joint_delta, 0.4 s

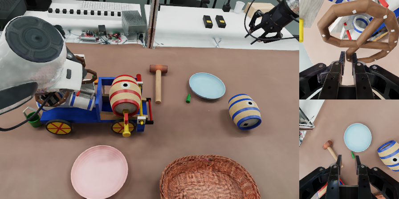R joints 51 -14 -33 -130 -3 142 65, 555 -327 355, 34 23 -91, -62 -68 -40, 29. L joints -25 -54 -17 -168 27 125 -9, 314 423 301, 49 36 -79, -50 -63 -59, 12. Camera -107 182 745, 65 -14 -75, -9 -99 10

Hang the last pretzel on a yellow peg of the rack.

R500500500500500500500499 L536399582479490489522488
